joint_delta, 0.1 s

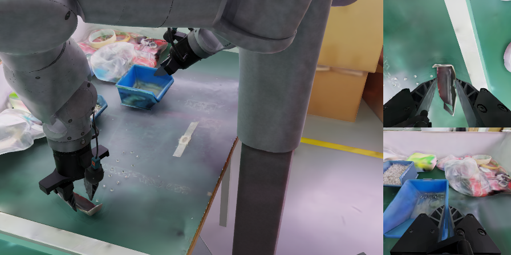R joints 57 40 -108 -130 55 20 -44, 331 -219 64, 74 -1 -67, -2 -100 0, 3. L joints -17 -48 63 -110 48 -28 -27, 316 224 26, 0 0 -100, 37 93 0, 36. Camera -86 739 678, 25 -75 -61, -95 -32 0

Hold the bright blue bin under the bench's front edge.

R499498502497501500500497 L500500500500500500500497
